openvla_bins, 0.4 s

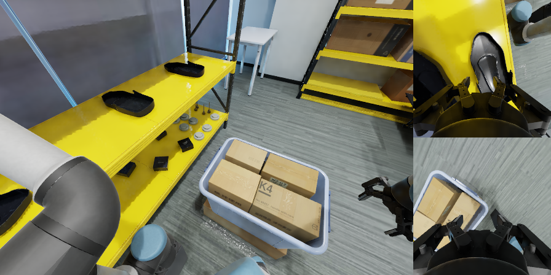R 485 222 454, -1 69 72, 11 72 -69, 85. L -648 162 362, 5 79 61, 68 42 -60, 60. Camera 487, 1 -70 -71

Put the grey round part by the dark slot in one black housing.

128 128 128 128 128 128 255 201 92 176 96 215 172 179
